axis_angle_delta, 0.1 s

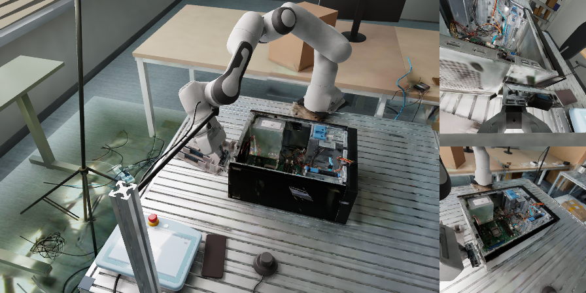R 706 134 143, -12 60 -79, 74 59 34, 0. Camera 1258 901 988, -44 -62 -65, -82 58 0

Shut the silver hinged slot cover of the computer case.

position: -0.9 0.6 0.9; rotation: -0.06 0.87 -0.49 1.8
